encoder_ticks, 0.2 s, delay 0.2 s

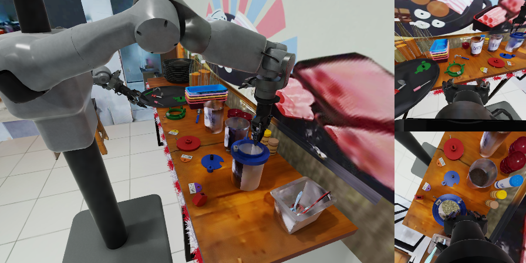R joints 47 71 -118 44 46 18 -71, 665 -252 156, 1 1 -100, 88 48 2, 24. L joints 116 -68 -72 -135 -24 34 31, 295 341 114, 77 -20 -60, -25 -97 0, 89. Camera 266 -771 590, 25 81 -53, 96 -29 -1
2582,2860,703,2544,2572,2258,1235,24,3373,1271,1229,510,1775,2437,2401,89

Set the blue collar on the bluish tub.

2585,2863,691,2546,2581,2262,1240,38,3373,1271,1229,510,1775,2437,2401,89
